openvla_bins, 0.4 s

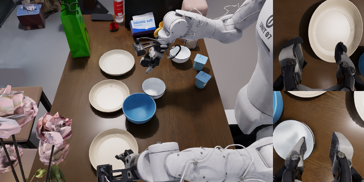R 45 -108 973, -48 70 52, -30 -69 66, 44. L -56 262 691, -54 33 78, -14 -94 30, 55. Camera 819, 0 -61 -79

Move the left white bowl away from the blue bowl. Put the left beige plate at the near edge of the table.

140 140 131 128 134 115 63 130 145 139 142 135 108 84
